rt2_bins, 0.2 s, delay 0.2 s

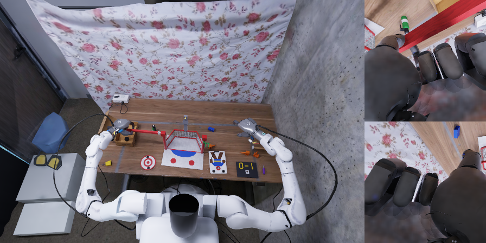R 519 -346 322, 40 13 -91, -86 -28 -42, 64, tips -47 -125 238, -48 -203 238, -13 -139 139, 5 -144 129, 24 -149 124. L 545 365 237, 15 -26 -95, 99 9 13, 9, tips -50 158 220, -51 176 222, -25 148 130, -6 152 122, 13 163 111. Camera -184 -19 1426, 56 3 -82, 3 -100 -1

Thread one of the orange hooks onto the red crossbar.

0 128 128 128 128 128 128 83 128 128 128 128 128 128 128 128 128 128 128 128 128 128 128 127 124 128 128 128 128 255 128 128 128 128 128 128 128 128 128 128 128 128 128 128 128
